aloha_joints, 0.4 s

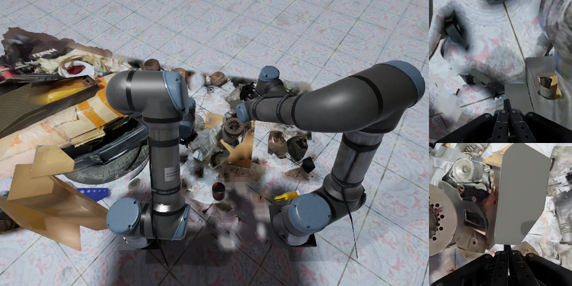R joints -66 -108 -119 -39 92 -29, 521 -198 278, 5 6 -100, 81 -59 0, 0. L joints -94 -131 -117 -33 97 -35, 471 167 102, -17 13 -98, 48 -85 -20, 0. Camera -175 -6 1206, 51 1 -86, -1 -100 -2
[-1.639, -2.282, -2.036, -0.572, 1.690, -0.605, 0.00, -1.147, -1.889, -2.077, -0.683, 1.609, -0.515, 0.00]

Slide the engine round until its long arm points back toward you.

[-1.645, -2.264, -2.067, -0.571, 1.665, -0.686, 0.00, -1.163, -1.922, -2.023, -0.696, 1.621, -0.607, 0.00]
